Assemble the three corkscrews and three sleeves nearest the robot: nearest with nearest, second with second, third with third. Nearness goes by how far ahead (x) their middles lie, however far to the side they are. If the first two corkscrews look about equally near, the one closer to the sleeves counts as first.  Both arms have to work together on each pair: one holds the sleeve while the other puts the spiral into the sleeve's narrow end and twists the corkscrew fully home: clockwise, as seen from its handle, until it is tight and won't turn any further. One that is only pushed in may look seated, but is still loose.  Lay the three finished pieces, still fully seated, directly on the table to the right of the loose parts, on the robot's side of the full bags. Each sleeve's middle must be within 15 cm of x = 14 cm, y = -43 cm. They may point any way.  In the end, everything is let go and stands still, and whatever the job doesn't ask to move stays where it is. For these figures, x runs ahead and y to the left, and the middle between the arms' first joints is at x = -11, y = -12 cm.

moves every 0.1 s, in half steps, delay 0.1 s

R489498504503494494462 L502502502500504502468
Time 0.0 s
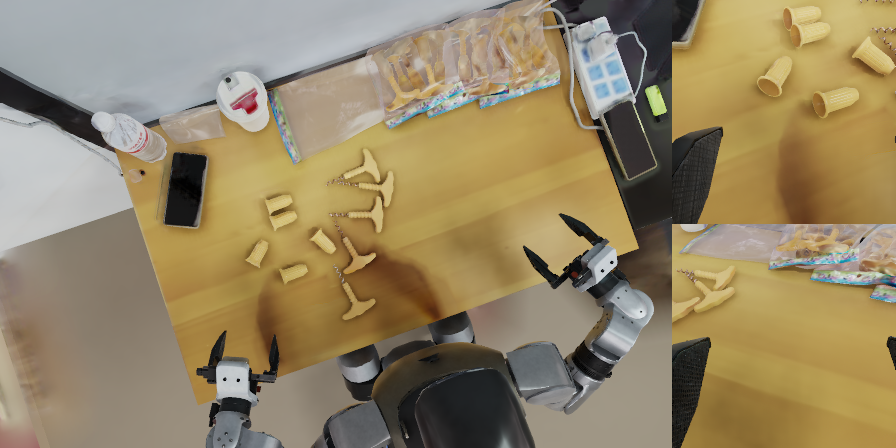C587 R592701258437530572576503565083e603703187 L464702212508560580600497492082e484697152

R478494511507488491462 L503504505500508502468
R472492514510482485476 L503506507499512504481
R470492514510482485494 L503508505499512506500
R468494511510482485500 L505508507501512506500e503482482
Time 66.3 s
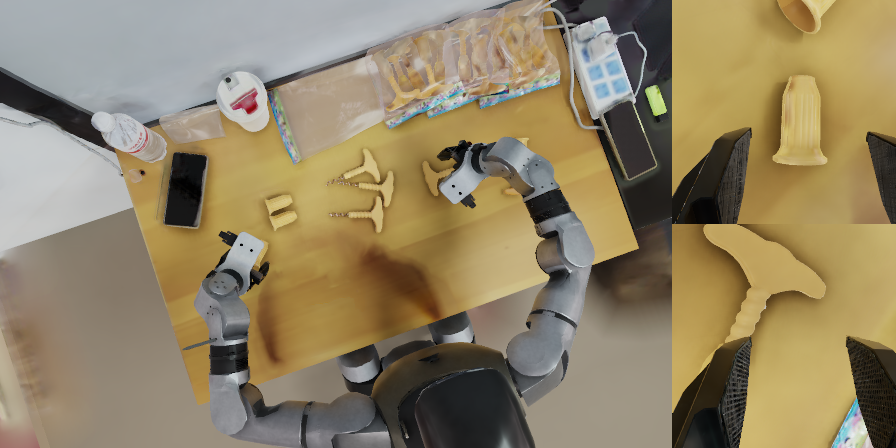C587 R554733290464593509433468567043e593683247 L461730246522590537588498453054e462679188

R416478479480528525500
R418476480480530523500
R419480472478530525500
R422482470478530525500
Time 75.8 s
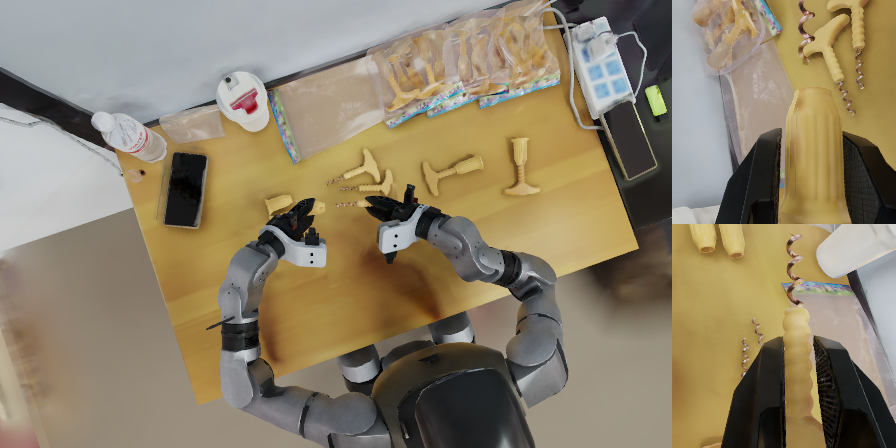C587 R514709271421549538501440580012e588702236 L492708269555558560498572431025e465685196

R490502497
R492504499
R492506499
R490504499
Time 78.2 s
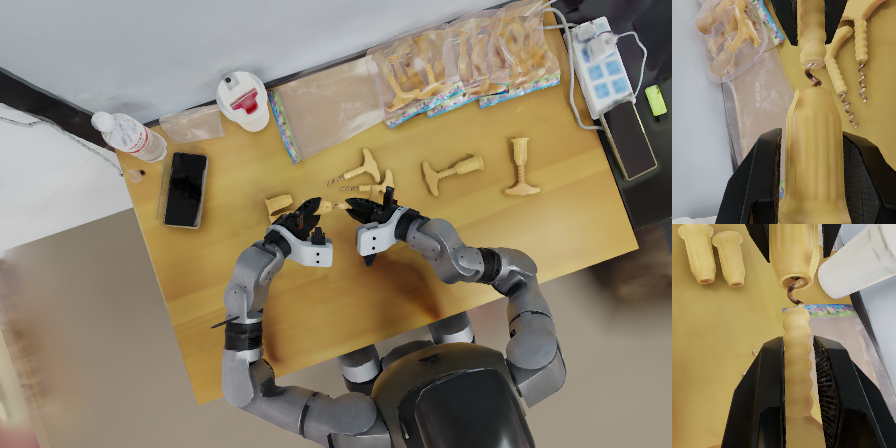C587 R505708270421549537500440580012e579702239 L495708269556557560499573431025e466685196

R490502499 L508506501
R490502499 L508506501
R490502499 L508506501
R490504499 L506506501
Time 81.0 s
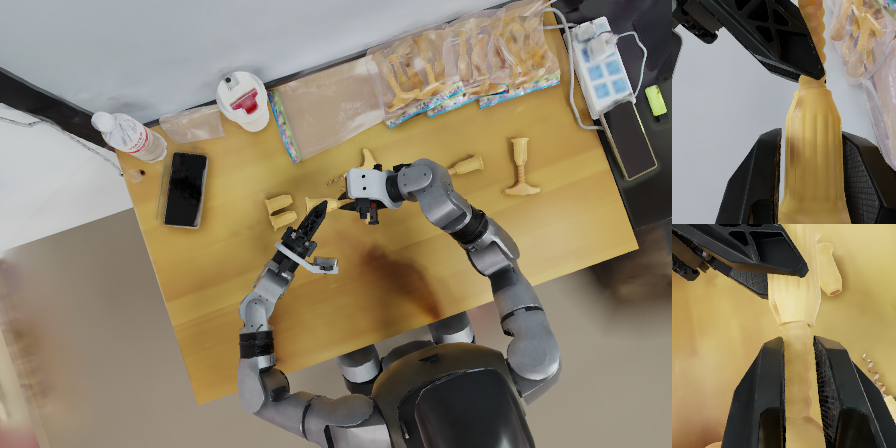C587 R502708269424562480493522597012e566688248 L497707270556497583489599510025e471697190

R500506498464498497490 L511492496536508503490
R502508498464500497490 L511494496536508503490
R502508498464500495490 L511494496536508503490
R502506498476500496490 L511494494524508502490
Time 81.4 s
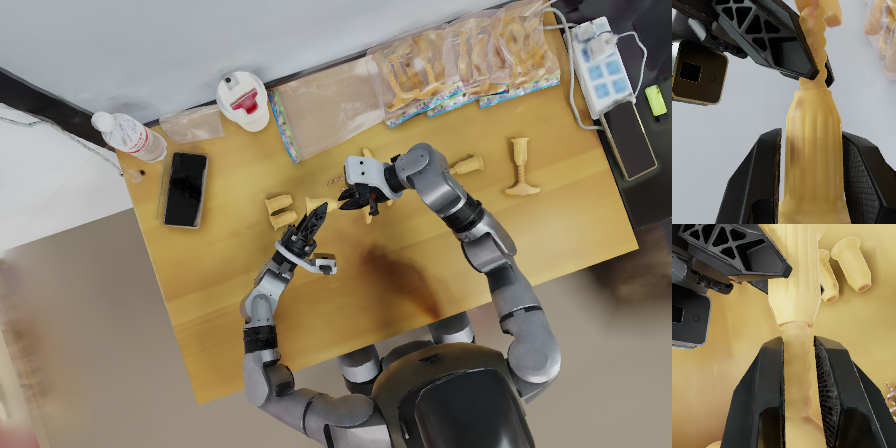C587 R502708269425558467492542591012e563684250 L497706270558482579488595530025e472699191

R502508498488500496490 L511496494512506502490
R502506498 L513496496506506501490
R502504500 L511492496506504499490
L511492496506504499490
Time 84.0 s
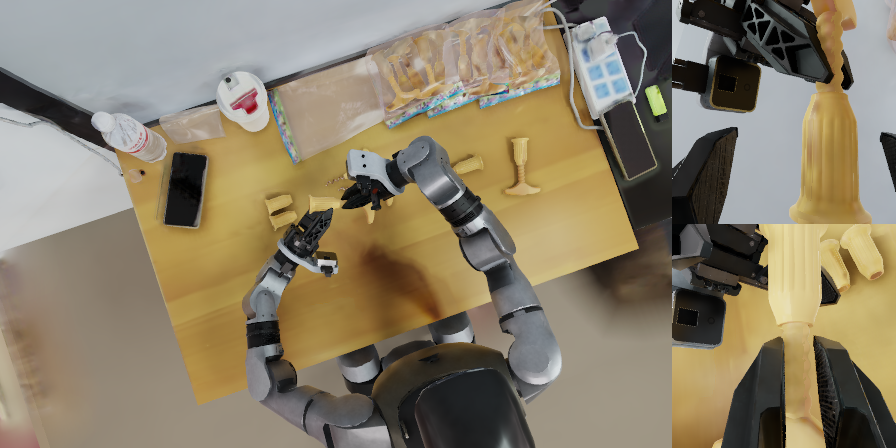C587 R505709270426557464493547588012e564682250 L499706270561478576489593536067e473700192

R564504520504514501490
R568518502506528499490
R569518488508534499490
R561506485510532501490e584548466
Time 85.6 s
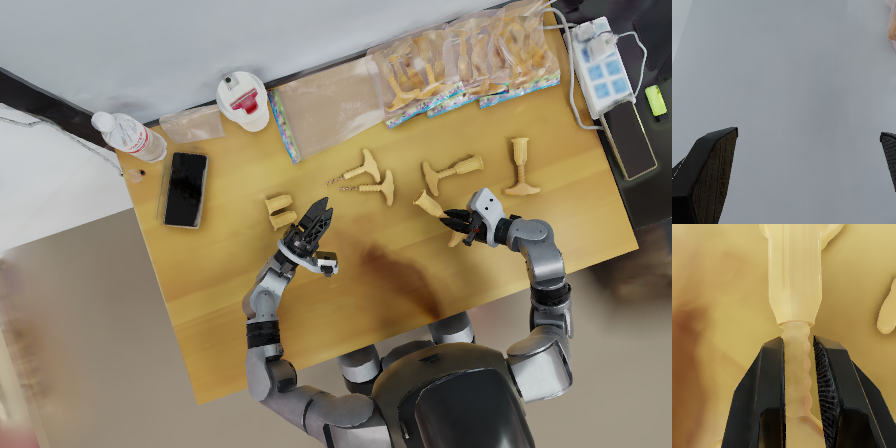C587 R555726265426561529557534575012e600707214 L499706270560478576489593536067e473700192

R566536492509536493490
R560534493509532493490
R550532493507528493490
R542532492507524495490
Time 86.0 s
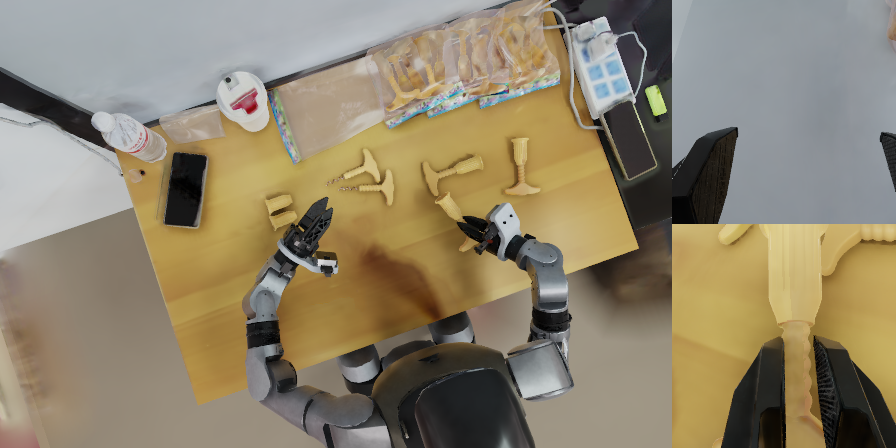C587 R566733263436560548574529561012e598709200 L499706270560478576489593536067e473700192

R536530491505520495490
R530530490503518494490
R526526492501512494490
R522524489499506496490
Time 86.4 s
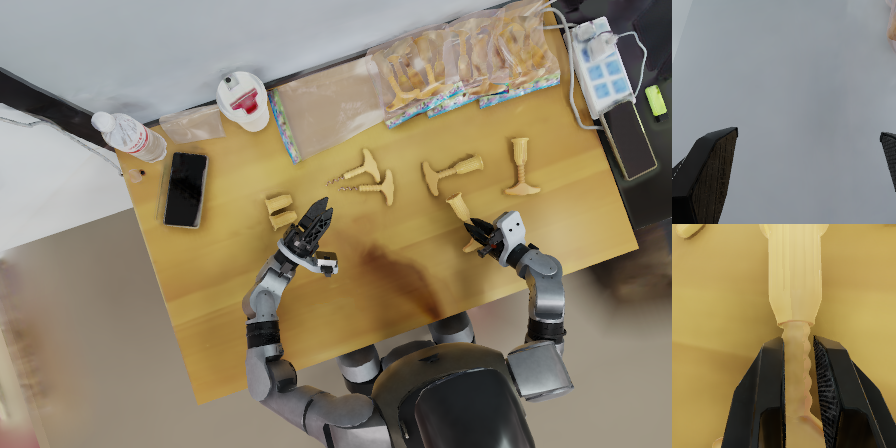C587 R570737263442559557580526554012e595709194 L499706270560478577489593536067e473700192

R518524489
R514522486
R512518488e512492490
R510516487e512492490
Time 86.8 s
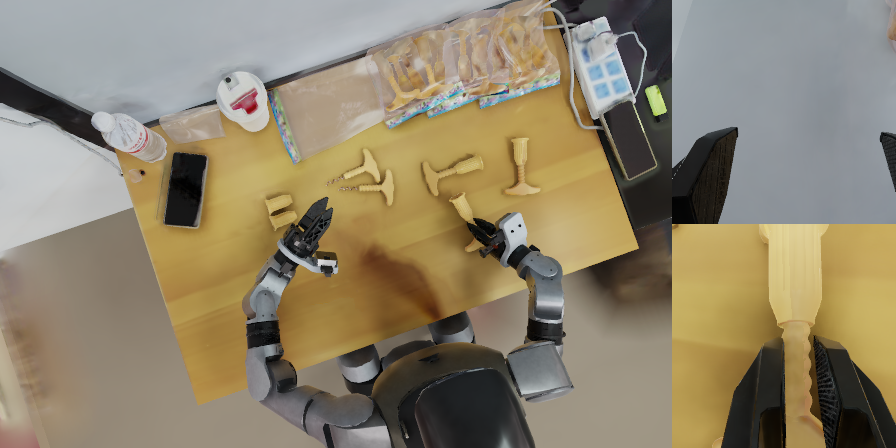C587 R572739263444559558581525553012e595709193 L499706270560478577489593536067e473700192

R508518487
R506514487
R508516485
R508518485
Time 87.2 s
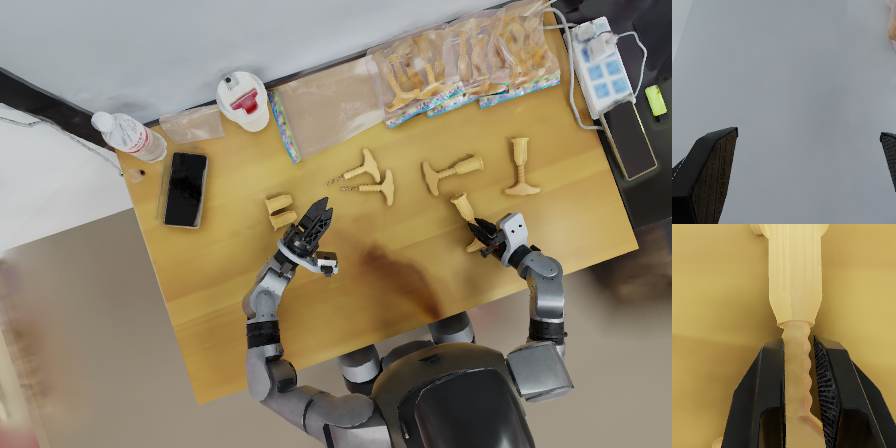C587 R573740263444559558581524553012e596708192 L499706270560478577489593536067e473700192

R506516485
R506514485
R506510485
R504510486
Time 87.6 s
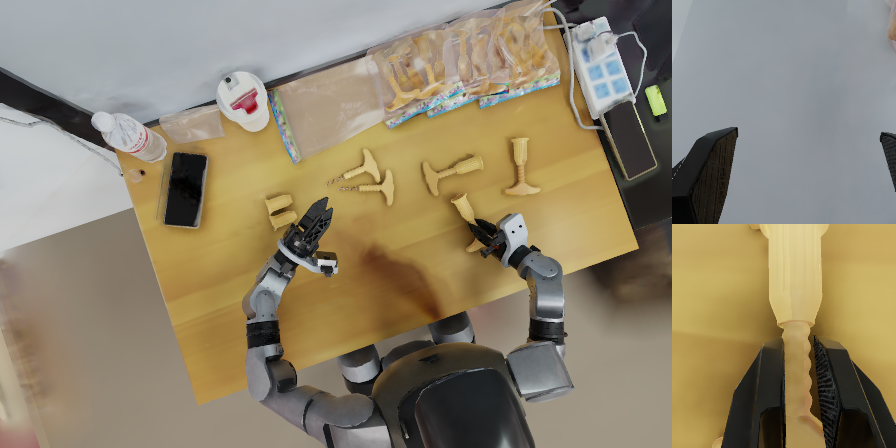C587 R573741263444559558581525553012e596708192 L499706270560478577489593536067e473700192

R504510486
R504510486
R503506490
R503506492
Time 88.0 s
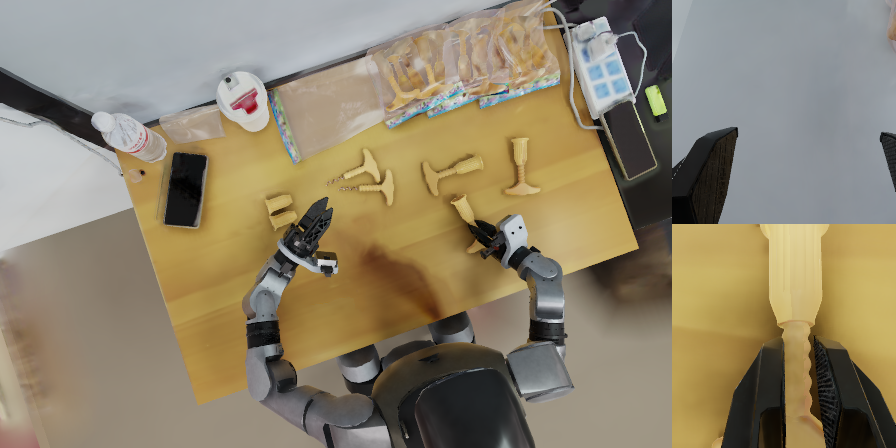C587 R574741262444559558581525554012e596708192 L499706270560478577489593536067e473700192

R503506494
R503504496
R503504496
R503504496
R503504496
R502504498498500500514
R502502498498500500513
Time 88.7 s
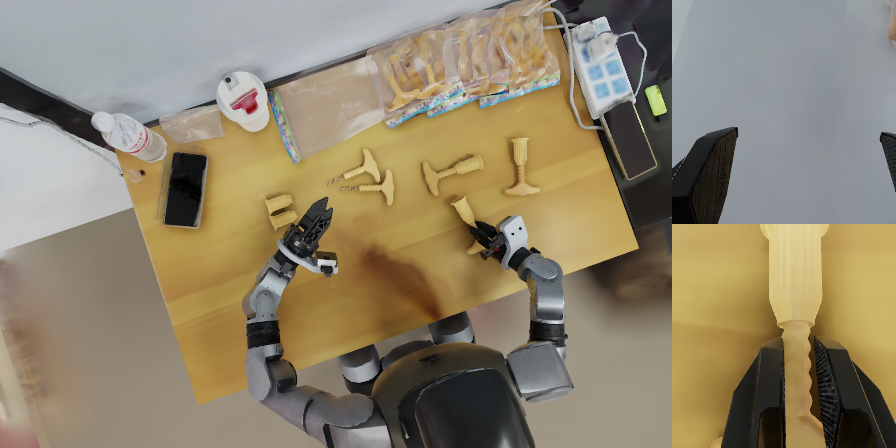C587 R574742262444560557581525553013e596708191 L499706270560478577489593536067e473700192

R500498502502500500509
R499494506
R499494506
R499496504
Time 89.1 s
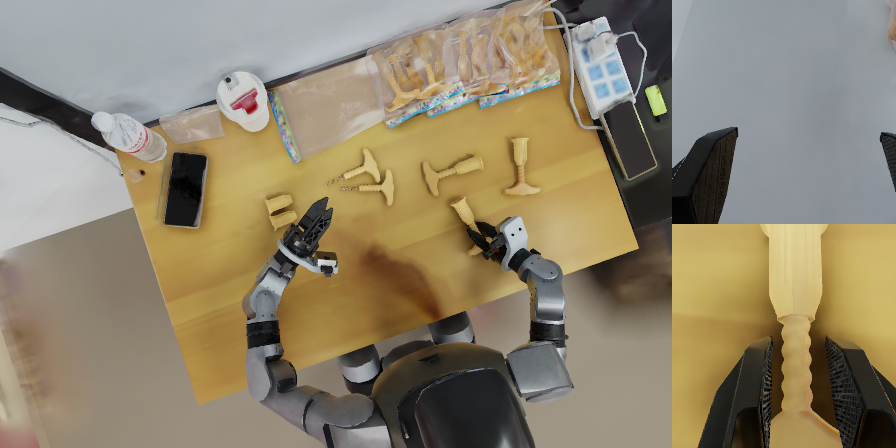C587 R574743261444561556581526553023e597708191 L499706270560478577489593536067e473700192

R500460502502500500505
R500424502502500500505
R496400499500500500519
R496400499498500502517
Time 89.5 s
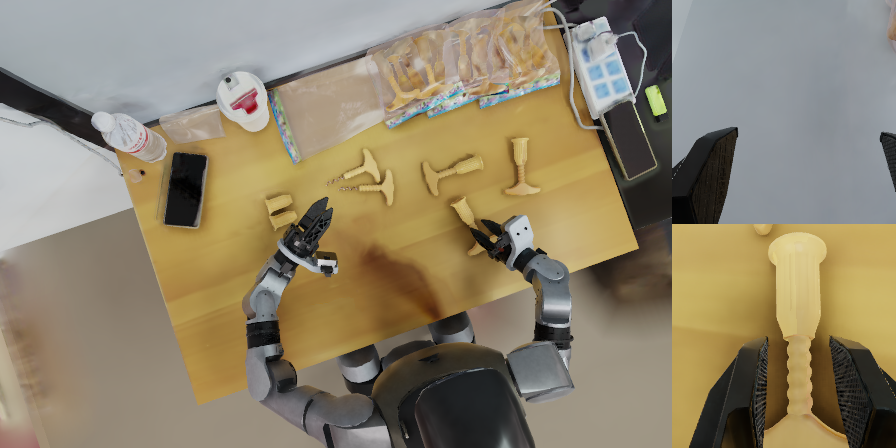C587 R575735262445561557581524553031e598707192 L499706270560478577489593536067e473700192

R496436497498500502508
R499474494
R499498494
hold
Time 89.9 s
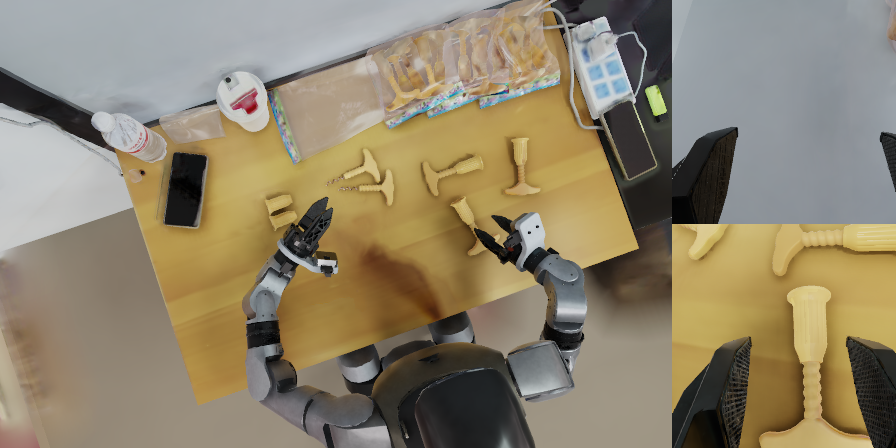C587 R574724262445561557582524552044e600707196 L499706270560478577489593536067e473700192

hold
hold
hold
hold
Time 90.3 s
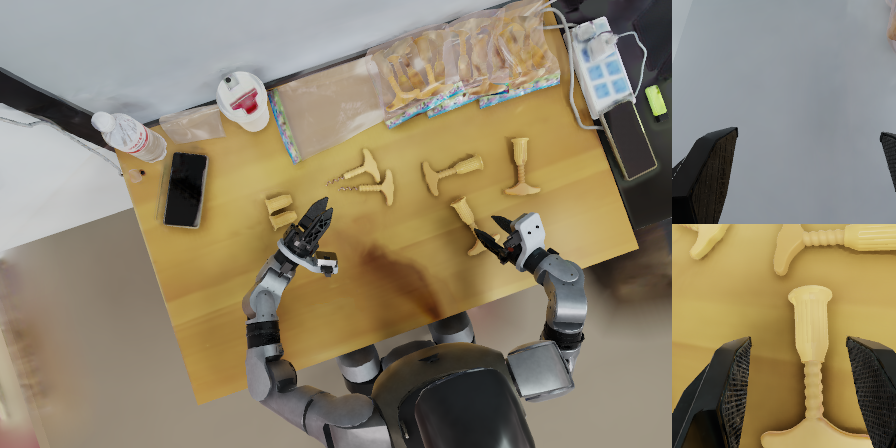C587 R574724262445561557581525552044e600707196 L499706270560478577489593536067e473700192

hold
hold
hold
hold
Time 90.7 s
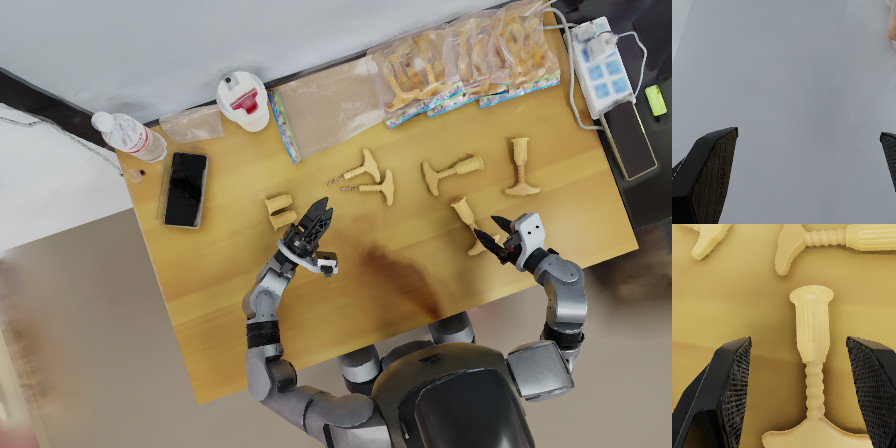C587 R574724262445561557581525552044e600707196 L499706270560478577489593536067e473700192

hold
hold
hold
hold
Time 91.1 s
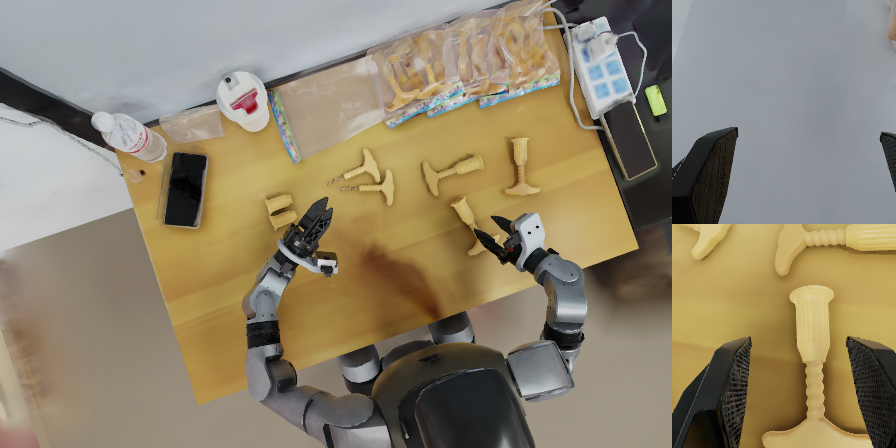C587 R574724262445561557581525552044e600707196 L499706270560478577489593536067e473700192

done
